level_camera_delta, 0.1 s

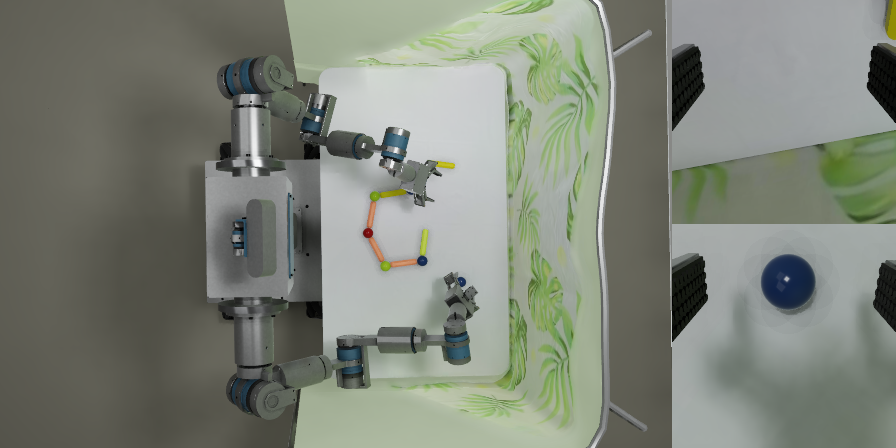R 442 1922 -189, 27 94 21, 61 0 -80, 74. L 348 1890 112, 48 87 -11, 28 -3 96, 73. Camera 1991, 2 100 0, 100 -2 0

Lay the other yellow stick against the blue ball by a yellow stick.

R502497499500500500501 L505499503485474503502
